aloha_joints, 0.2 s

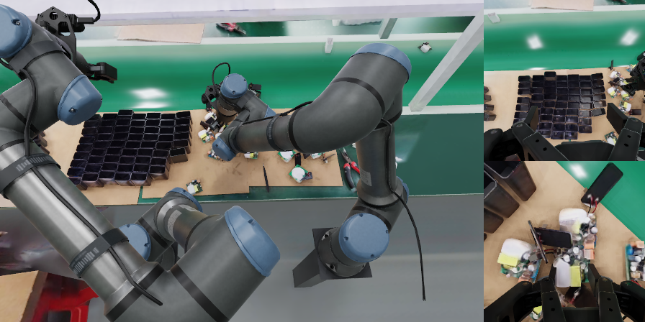R joints -40 -116 -113 -24 89 5, 499 74 19, 20 20 -96, 70 -71 0, 41. L joints -46 -52 -110 -84 71 40, 372 366 429, 50 3 -87, 0 -100 -4, 88. Camera -173 12 994, 46 -1 -89, -4 -100 -1
[-0.804, -0.916, -1.915, -1.459, 1.245, 0.704, 1.00, -0.696, -2.032, -1.976, -0.422, 1.545, 0.079, 0.47]

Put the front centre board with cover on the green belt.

[-0.804, -0.916, -1.915, -1.459, 1.245, 0.704, 1.00, -0.696, -2.034, -1.970, -0.434, 1.546, 0.080, 0.01]
